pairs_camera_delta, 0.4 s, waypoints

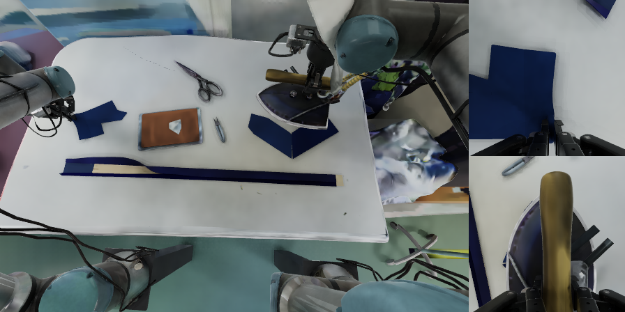R 206 -196 609, 2 32 95, 23 -92 31, 34. L -615 -148 818, 2 33 94, -89 44 -14, 9. Camera 746, -2 -32 -95

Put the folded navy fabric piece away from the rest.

R: position x=+0 y=+0 z=+0 grip=-34 | L: position x=-1 y=-1 z=-1 rotation rx=+0.2 ry=-0.1 rz=+0.0 grip=-4
